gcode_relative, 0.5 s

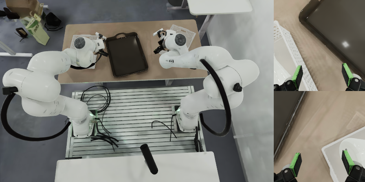R 472 -215 115, 50 20 -84, 59 -79 16, 82. L 470 239 91, 45 -16 -88, -51 -85 -10, 82. Camera -279 -14 1143, 36 -1 -93, -5 -100 -1

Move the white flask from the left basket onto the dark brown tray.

T2 G91 G1 X26.4 Y38.3 Z5.4 A3.9 B9.8 C9.3 S81.8
